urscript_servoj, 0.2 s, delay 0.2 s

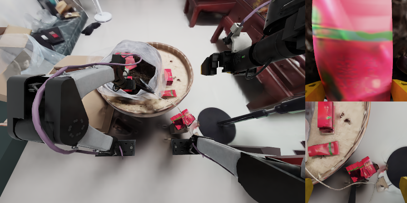R joints -12 78 97 -83 -7 -12, 279 -248 728, 45 2 -89, 3 -100 -1, 94. L joints -6 100 63 -34 -2 -6, 370 175 481, 32 0 -95, 0 -100 1, 69. Camera 33 12 990, 41 -2 -91, -2 -100 1
servoj([-0.2052, 1.3562, 1.6908, -1.4456, -0.1145, -0.2008]) # right
rq_move(0) # right
servoj([-0.1094, 1.7366, 1.0937, -0.6002, -0.0333, -0.1057]) # left
rq_move(68) # left

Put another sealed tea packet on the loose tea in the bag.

servoj([0.0045, 1.5850, 1.2351, -0.8512, -0.0069, 0.0032]) # left
rq_move(66) # left
